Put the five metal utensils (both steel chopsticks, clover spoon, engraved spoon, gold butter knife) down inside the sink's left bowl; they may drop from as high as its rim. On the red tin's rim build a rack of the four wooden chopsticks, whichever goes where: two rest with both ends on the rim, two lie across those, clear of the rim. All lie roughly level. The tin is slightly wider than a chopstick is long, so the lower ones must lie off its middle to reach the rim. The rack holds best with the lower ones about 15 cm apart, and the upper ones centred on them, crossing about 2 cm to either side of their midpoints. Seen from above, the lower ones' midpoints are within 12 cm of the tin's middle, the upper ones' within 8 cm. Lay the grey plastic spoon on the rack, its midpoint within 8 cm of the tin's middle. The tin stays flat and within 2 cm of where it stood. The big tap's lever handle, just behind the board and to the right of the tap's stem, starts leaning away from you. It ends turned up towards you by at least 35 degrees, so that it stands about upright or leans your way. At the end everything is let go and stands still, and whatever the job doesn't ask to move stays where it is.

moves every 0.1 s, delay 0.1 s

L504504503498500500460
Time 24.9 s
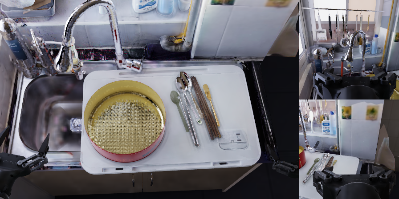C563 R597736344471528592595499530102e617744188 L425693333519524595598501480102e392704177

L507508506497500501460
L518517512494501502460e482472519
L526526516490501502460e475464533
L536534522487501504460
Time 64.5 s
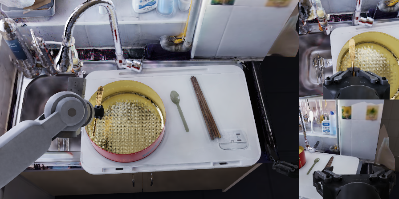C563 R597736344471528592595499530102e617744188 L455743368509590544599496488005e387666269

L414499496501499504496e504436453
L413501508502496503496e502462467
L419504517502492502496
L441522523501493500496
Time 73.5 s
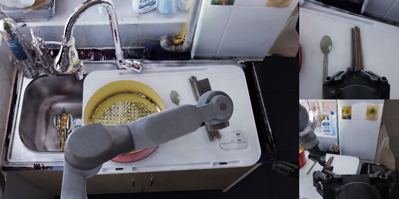C563 R597736344471528592595499530102e617744188 L545772385503590544596485524006e459689315

L488465497
L471459495501502499495
L459459491500503499495
L450461489500503500495
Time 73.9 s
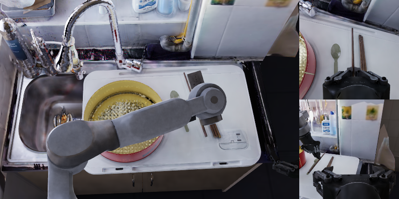C563 R597736344471528592595499530102e617744188 L538761384504590544596485523006e452684314

L452462487501504500495
L447470485501503500495
L444477485500503500495
L442487485500503500495
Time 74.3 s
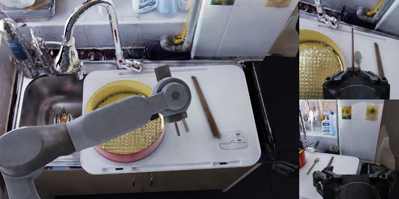C563 R597736344471528592595499530102e617744188 L515746379505590544597485521006e428677308

L440492486501503500495
L440497485500503500495
L440500485500503500495
L441501486
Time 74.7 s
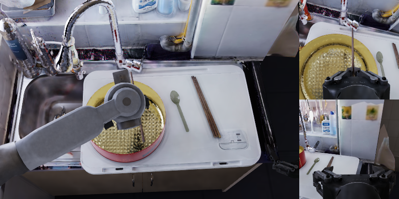C563 R597736344471528592595499530102e617744188 L489743373506590543597485517006e405676294

L441502486500502500495
L453504489
L463507491501502500495
L482512494
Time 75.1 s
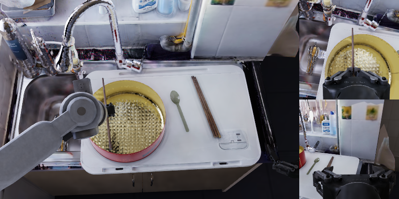C563 R597736344471528592595499530102e617744188 L463744367508590543598485514006e389678276

L493515496e496499493
L501514497e500497499
L499510500
L500505500
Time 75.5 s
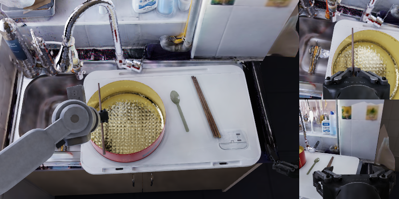C563 R597736344471528592595499530102e617744188 L460750365508590543598485513006e386679272

L501502499
L501500500500500500514
L501500500500500500513
L501500500500500500511
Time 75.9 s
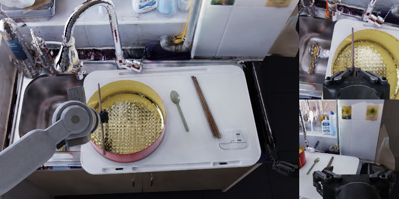C563 R597736344471528592595499530102e617744188 L460751365508590543598485513011e386679272

hold
hold
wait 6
L500494500
L500488500
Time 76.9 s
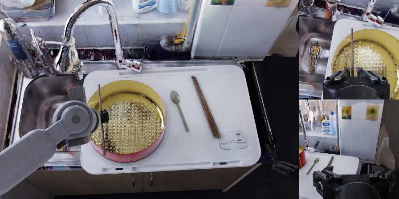C563 R597736344471528592595499530102e617744188 L460750365508590543598485513018e386679272

L513480504500500499494
L525476507500499499494
L545482512501498499495
L558491514
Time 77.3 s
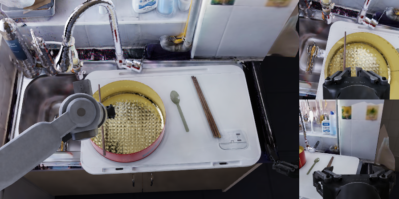C563 R597736344471528592595499530102e617744188 L468744367508590543598484515013e391676278

L566496513501499499500
L564495515501497499500
L564498515500497499500
L565499516500497499500
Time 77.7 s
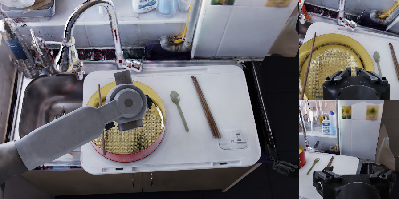C563 R597736344471528592595499530102e617744188 L495742373508590544597483517012e409673296

L563507516500497499500
L562513516500497498500e557517526
L558524516500497498500e555525521
L556532515500497498500
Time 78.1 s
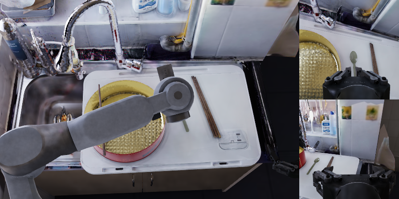C563 R597736344471528592595499530102e617744188 L522745380508589544596481520012e432676309

L551537514500497499500
L547540513500497499500
L532538511500497499500
L519535509
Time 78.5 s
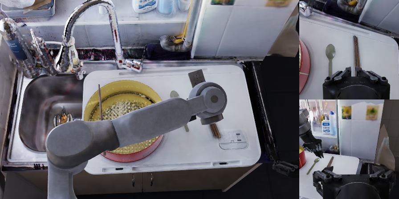C563 R597736344471528592595499530102e617744188 L543760385509589545595479522012e452685314

L506525507
L501518503
L498508503
L499504501
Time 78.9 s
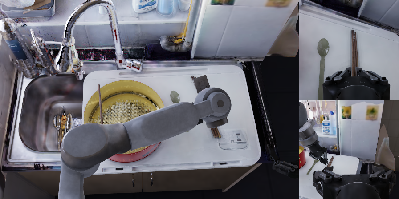C563 R597736344471528592595499530102e617744188 L546770386508589545595479524012e458690315

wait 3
L501501500
L501503500
L500505500
L499507500
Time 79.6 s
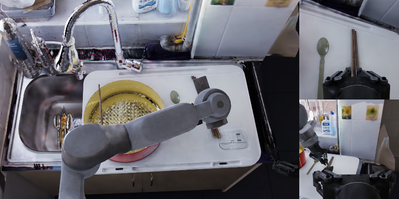C563 R597736344471528592595499530102e617744188 L547771387508589545595479524012e458691315

L500507500
L500504500
hold
L500501500500500500488
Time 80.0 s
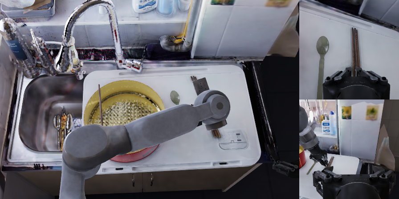C563 R597736344471528592595499530102e617744188 L547773387508589545595479524012e458692315

L500501500500500500488
L500500500500500500494
L500500500500500500495
L500500500500500500495
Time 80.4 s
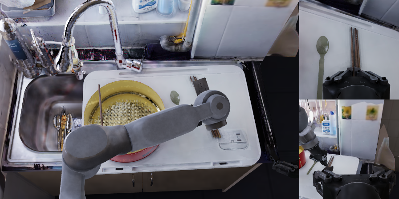C563 R597736344471528592595499530102e617744188 L547773387508589545595479524005e458692315

L500500500500500500495
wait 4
L500495500
L500490500
L495476499
L491467497
L476460494500502500495
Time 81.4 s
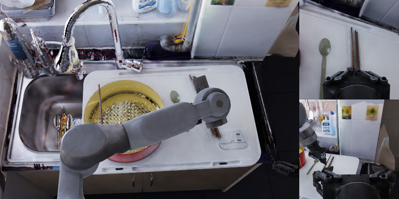C563 R597736344471528592595499530102e617744188 L545767386508589545595479525005e455689314

L464460487500504500495
L456458486500504500495
L459459482500505500495
L456464482501505499495
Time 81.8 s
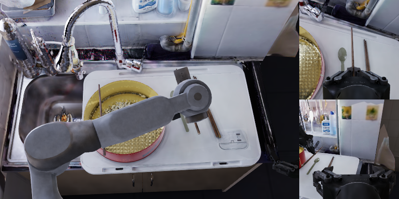C563 R597736344471528592595499530102e617744188 L529752382509589544596480522005e438681312

L451470481500505499495
L448485481500505500495
L450495482501504500495
L461508483500503501495
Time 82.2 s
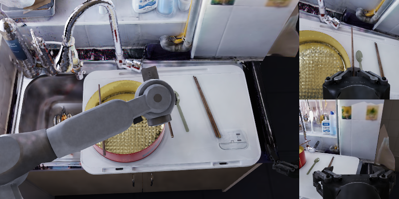C563 R597736344471528592595499530102e617744188 L508742375512589544596479517005e417677303

L473513487500503500495
L487515491
L494514495
L501512497
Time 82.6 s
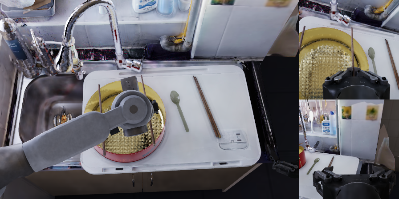C563 R597736344471528592595499530102e617744188 L498747371513589544597479514005e407679296

L500511498
L500506499
Le500496500
L500499500500500500514e500495500
